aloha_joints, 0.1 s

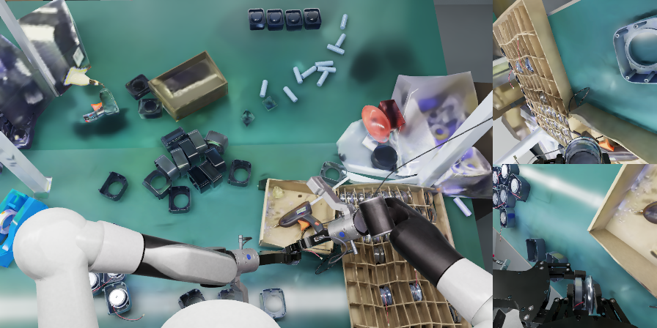R joints -60 114 41 -102 123 53 14, 355 -178 162, -5 63 -77, 32 -72 -62, 26. L joints -106 10 129 -109 11 15 -8, 338 -160 149, 22 -73 -64, 25 68 -69, 53. Camera 76 -25 1269, 43 -3 -90, -3 -100 2
[-1.857, 0.171, 2.246, -1.901, 0.192, 0.255, -0.133, 0.76, -1.040, 1.991, 0.714, -1.784, 2.154, 0.933, 0.247, 0.37]

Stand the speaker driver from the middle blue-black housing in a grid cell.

[-1.857, 0.171, 2.246, -1.901, 0.192, 0.255, -0.133, 0.86, -1.040, 1.988, 0.713, -1.780, 2.150, 0.935, 0.250, 0.15]
